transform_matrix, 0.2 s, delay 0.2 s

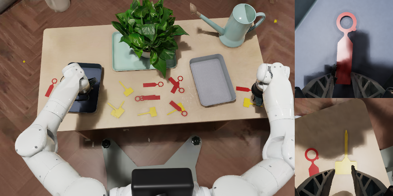R 434 -481 72, -4 -13 -99, -96 28 0, 24. L 491 341 20, 12 8 -99, 54 -84 0, 22. Camera 74 30 1177, 31 0 -95, -1 -100 0
right matrix: -0.275 -0.961 -0.038 0.434 -0.952 0.278 -0.132 -0.481 0.138 0.000 -0.990 0.072; gripper: 0.024
left matrix: 0.835 0.536 0.119 0.491 0.531 -0.844 0.076 0.341 0.141 0.000 -0.990 0.020; gripper: 0.022

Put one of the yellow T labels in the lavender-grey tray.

right matrix: -0.273 -0.961 -0.038 0.419 -0.952 0.276 -0.132 -0.504 0.138 0.000 -0.990 0.017
left matrix: 0.838 0.534 0.114 0.490 0.528 -0.846 0.077 0.331 0.137 -0.004 -0.990 0.050; gripper: 0.037
